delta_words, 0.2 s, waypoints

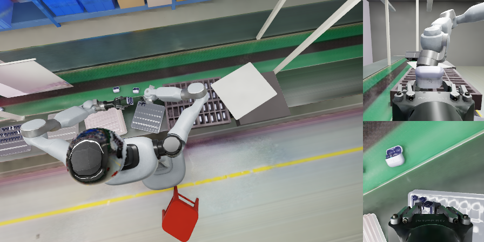R -334 1180 465, -40 91 14, 89 42 -19, 23. L -393 1012 408, 98 5 19, 19 0 -98, 58. Camera 1221, 0 97 24, 100 0 0

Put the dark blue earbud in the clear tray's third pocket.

R right 1 down 7 tipaway 0 close 10 L right 0 tipaway 0 close 11
